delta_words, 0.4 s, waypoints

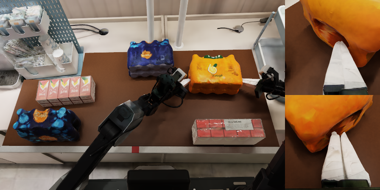R 396 817 496, -68 47 57, 64 -2 77, 0. L 155 820 507, 73 34 59, 63 1 -78, 0. Camera 908, -5 88 47, 100 6 0

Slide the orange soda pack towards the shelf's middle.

R left 59 up 1 near 60 tipnear 3 ccw 12 tipleft 4 L left 8 up 8 near 77 tipnear 2 cw 9 tipleft 3
